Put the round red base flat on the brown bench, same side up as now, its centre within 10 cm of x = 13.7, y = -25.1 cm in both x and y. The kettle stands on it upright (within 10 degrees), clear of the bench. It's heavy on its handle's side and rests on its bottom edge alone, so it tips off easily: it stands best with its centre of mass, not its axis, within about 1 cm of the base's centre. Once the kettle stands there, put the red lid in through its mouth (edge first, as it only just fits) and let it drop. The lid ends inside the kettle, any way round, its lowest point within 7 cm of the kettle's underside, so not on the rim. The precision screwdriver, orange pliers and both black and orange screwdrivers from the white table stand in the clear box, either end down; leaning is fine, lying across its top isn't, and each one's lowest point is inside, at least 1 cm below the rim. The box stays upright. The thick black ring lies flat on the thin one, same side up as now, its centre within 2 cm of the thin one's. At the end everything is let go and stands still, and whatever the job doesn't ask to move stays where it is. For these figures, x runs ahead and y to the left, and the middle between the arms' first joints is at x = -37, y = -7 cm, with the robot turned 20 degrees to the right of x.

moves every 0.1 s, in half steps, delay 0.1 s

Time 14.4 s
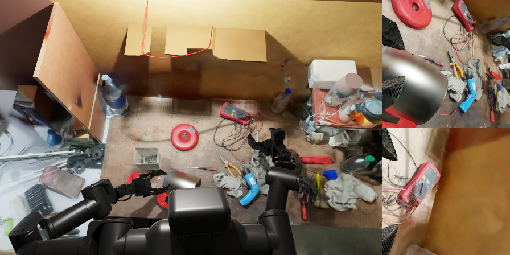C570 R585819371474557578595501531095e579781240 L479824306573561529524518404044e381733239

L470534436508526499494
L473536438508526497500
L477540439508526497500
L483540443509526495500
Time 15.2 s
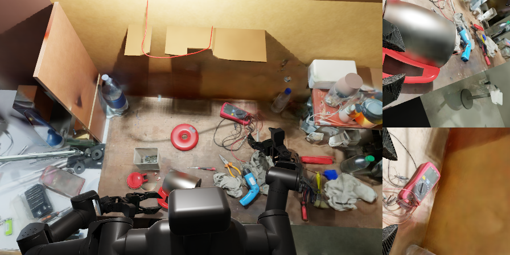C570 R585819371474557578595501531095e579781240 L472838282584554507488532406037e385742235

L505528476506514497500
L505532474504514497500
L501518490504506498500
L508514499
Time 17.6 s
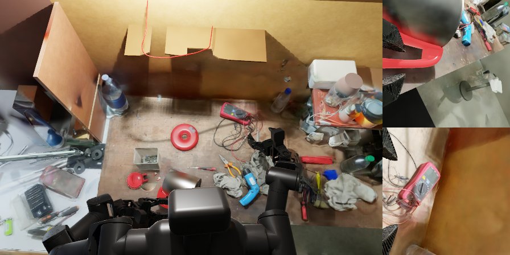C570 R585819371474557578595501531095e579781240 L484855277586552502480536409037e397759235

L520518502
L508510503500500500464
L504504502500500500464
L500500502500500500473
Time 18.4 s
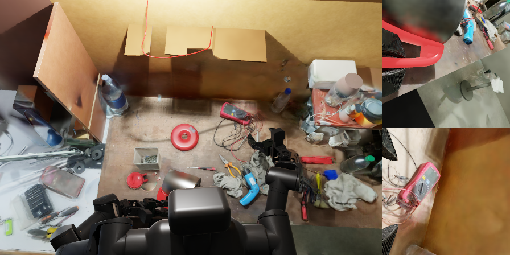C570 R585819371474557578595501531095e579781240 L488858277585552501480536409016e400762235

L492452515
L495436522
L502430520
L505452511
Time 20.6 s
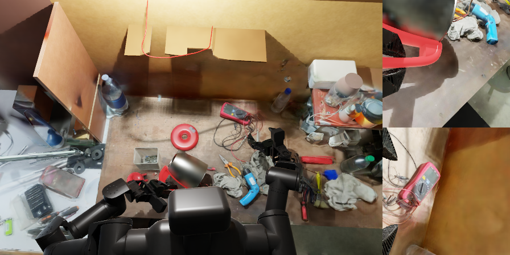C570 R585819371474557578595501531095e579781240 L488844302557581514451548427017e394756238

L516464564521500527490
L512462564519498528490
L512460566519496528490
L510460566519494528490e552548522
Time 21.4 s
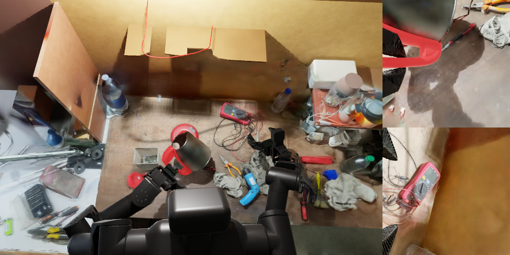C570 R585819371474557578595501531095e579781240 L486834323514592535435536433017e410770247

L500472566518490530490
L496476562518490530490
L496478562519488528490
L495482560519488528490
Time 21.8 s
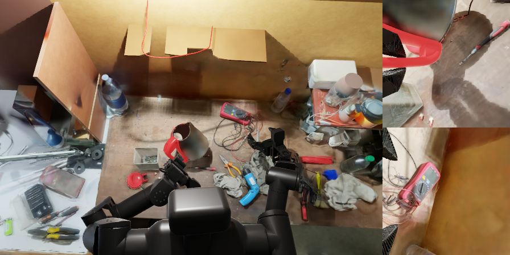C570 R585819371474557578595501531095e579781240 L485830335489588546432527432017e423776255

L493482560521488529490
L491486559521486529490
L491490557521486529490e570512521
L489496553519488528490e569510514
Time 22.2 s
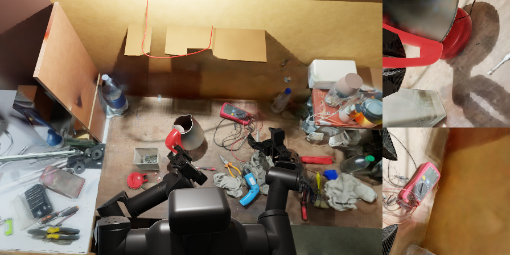C570 R585819371474557578595501531095e579781240 L482828347466576556432521429017e435778262

L491502543515488524490
L490502535512490518490
L497504524509494509490
L498510516505496505490
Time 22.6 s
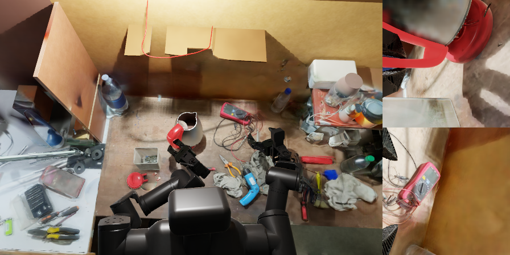C570 R585819371474557578595501531095e579781240 L480829354451564559434517426016e445779264

L501512512
L501506512504498500490
L501502512506498501490
L501502512506498503490
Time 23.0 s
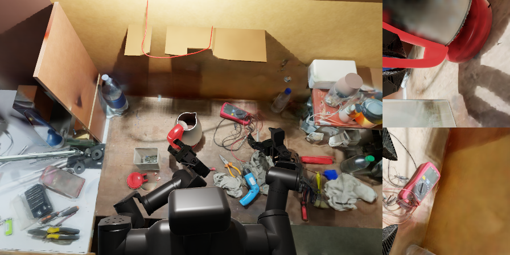C570 R585819371474557578595501531095e579781240 L480833355448562559435516426016e448780264

L501504510
L501504510
L501498510
L501494508
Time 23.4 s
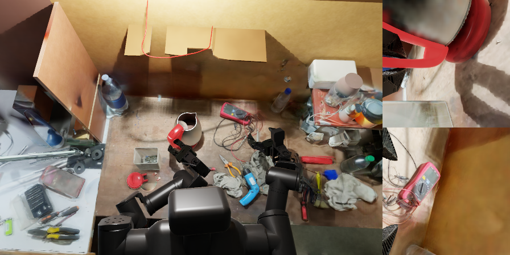C570 R585819371474557578595501531095e579781240 L479835355447561559435515425016e450780265

L501490508
L501490508
L501490508
L501490508
L501490508
L501490508
L501492506
L502496502
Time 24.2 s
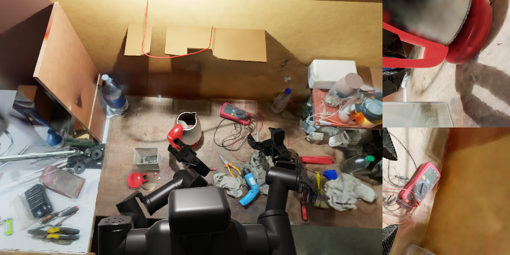C570 R585819371474557578595501531095e579781240 L479835356447561559435516425016e450780265

hold
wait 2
L502504502504500502490
L500510502
L498514498
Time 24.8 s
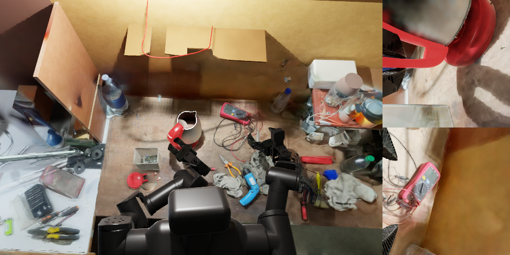C570 R585819371474557578595501531095e579781240 L480834357447559561435518426016e451780265

L498514498500500502490
L500514498
L498512496502500502490
L498512496
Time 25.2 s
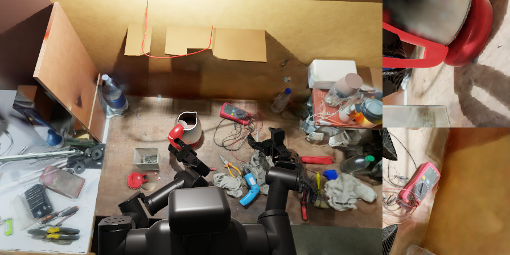C570 R585819371474557578595501531095e579781240 L479836357446558561435518426016e452780265

L498516498
L498512498
L498512496
L500514496
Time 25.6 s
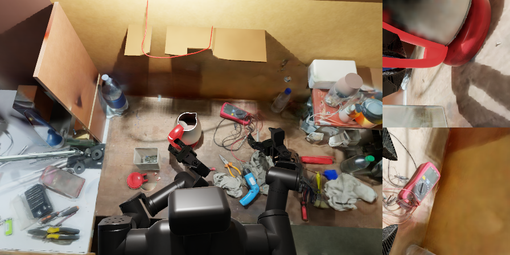C570 R585819371474557578595501531095e579781240 L479838357446557562435518426016e453780264

L498518496e503496510
L498518498e503496512
L496514502
L497520496
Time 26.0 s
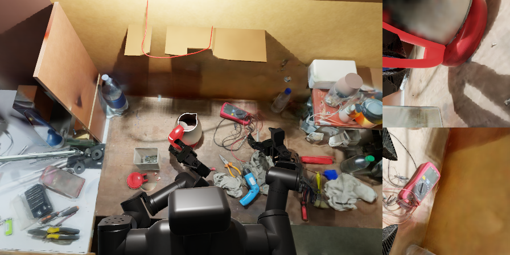C570 R585819371474557578595501531095e579781240 L480840358446557562435519426016e454779266

L500500500500500500490
L500500500
hold
hold
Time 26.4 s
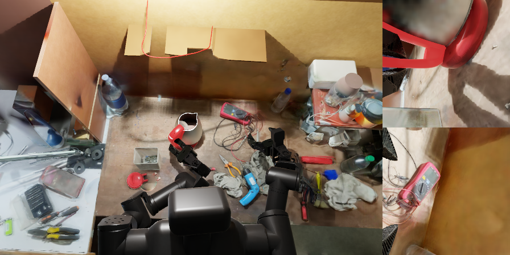C570 R585819371474557578595501531095e579781240 L480840358447557562435520426016e454779266

hold
L498502500500500500519
L498502498500500500519
L498504496500500502516
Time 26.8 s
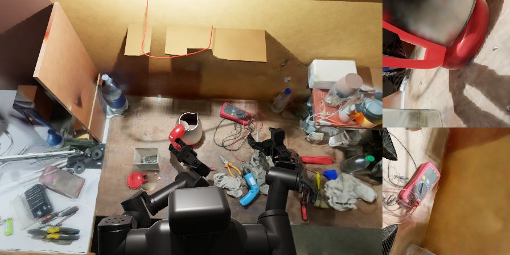C570 R585819371474557578595501531095e579781240 L480839359447557563435521427022e454779266

L497508494498500502508
L506502481
L518494468
L525494461
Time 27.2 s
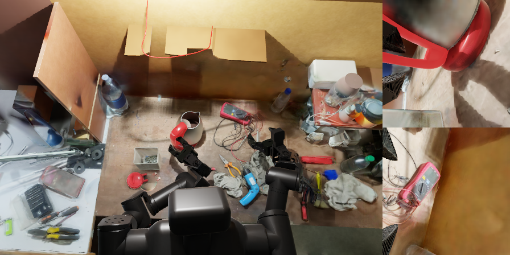C570 R585819371474557578595501531095e579781240 L481837358447556564435521427034e455779266

L523498462
L520498468
L511502477
L509504479
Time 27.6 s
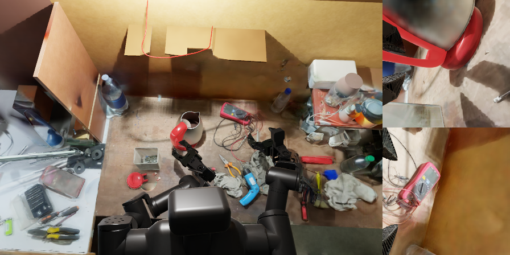C570 R585819371474557578595501531095e579781240 L486835353447556564435521427034e455780264

L507504479
L509504479
L506504481
L506504481
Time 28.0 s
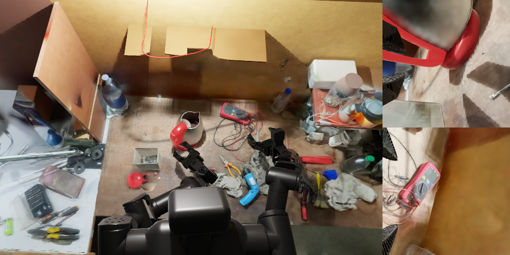C570 R585819371474557578595501531095e579781240 L488833351447556564435521427034e455780263

L506504481
L508504481
L506506485
L501508488
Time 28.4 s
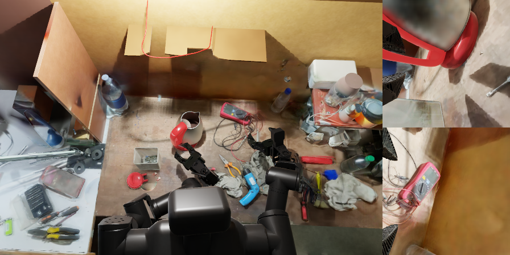C570 R585819371474557578595501531095e579781240 L489832349447556564435521427034e456780263

L497510490e504504486
L497510490e506504487
L497512490
L499510492
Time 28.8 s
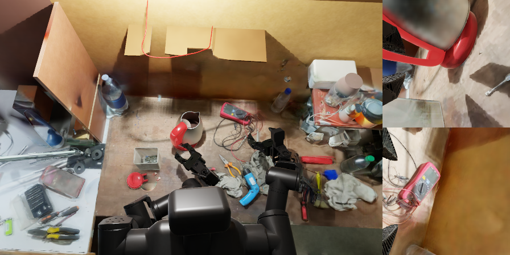C570 R585819371474557578595501531095e579781240 L489832348447556564435521427034e456781262

L499510492
L497510492
L495510491
L495510491
L495510491
L497510492
L497510492
L497508494
L497508494
L497508494
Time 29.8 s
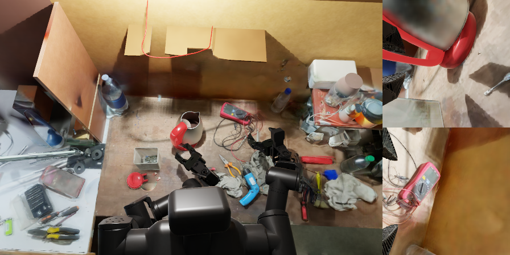C570 R585819371474557578595501531095e579781240 L490833348447556563435521427034e457781261

L497504496
hold
hold
hold
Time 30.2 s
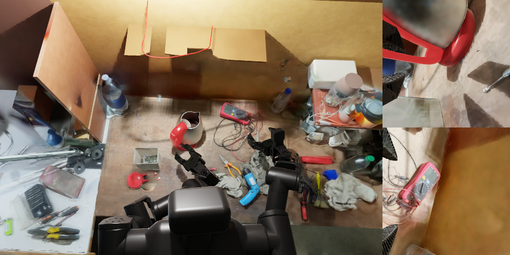C570 R585819371474557578595501531095e579781240 L489833347447557563435520427034e456781261

hold
L484504480495488489500
L471506460492478479500
L466506451493474475500
L464508447491476475500
L466508446491482473500e471510444
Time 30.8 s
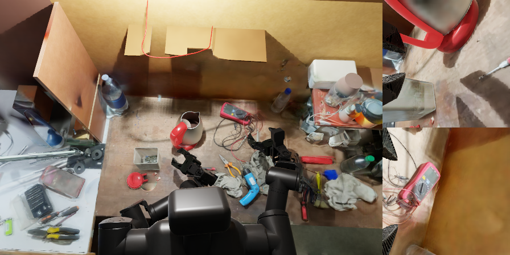C570 R585819371474557578595501531095e579781240 L484835339447567552450524417034e452782256

L469504444493486471500e464510431
L472508434494490469494
L474506436496494469494
L471506438496496469492
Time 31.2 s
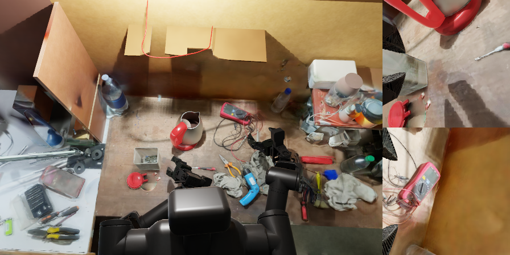C570 R585819371474557578595501531095e579781240 L477836326461581543464529411031e442783243

L471504440496496469494
L462506449491488471494e454486432
L455510458489482472500e468486436
L447512469487476476500
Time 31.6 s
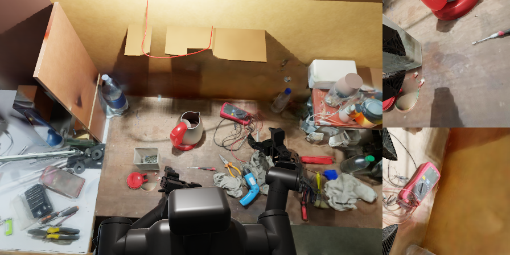C570 R585819371474557578595501531095e579781240 L471838316475590537475531408025e432781233

L444512477486472480500
L447510491488470484500
L446512493486470486500
L448514498486470486500e506502499
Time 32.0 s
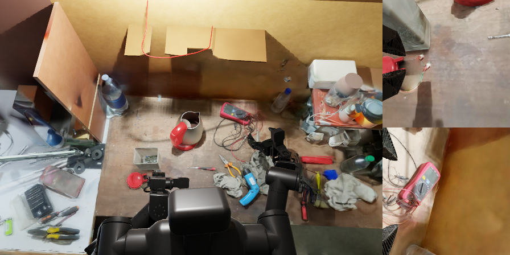C570 R585819371474557578595501531095e579781240 L461841312483596523498523403023e428779229

L446518499485470488500e510504499
L452526498485472488500
L458528501489476491500
L466524502491480493500
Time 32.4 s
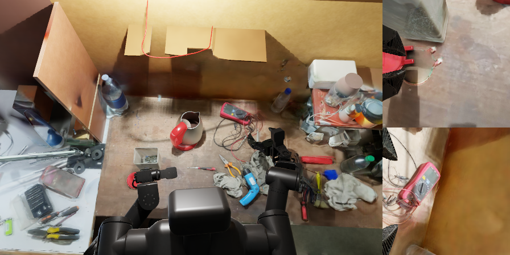C570 R585819371474557578595501531095e579781240 L452845311489599509518511402023e429779229

L481522504494488497500
L491520505
L500520504
L500518502
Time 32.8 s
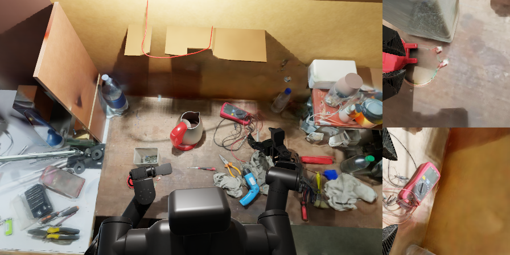C570 R585819371474557578595501531095e579781240 L448850311491599505525507404023e429780230

L500514502
L498512504
L498514504e491498507
L500514504e491498507
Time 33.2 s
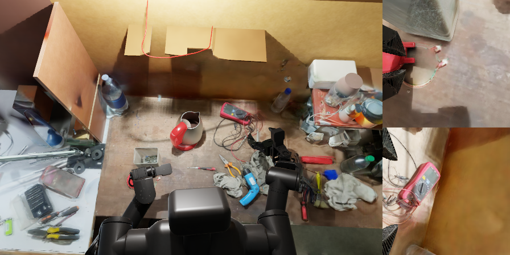C570 R585819371474557578595501531095e579781240 L448853311491599505525507404023e430780231

L498508504
hold
hold
hold
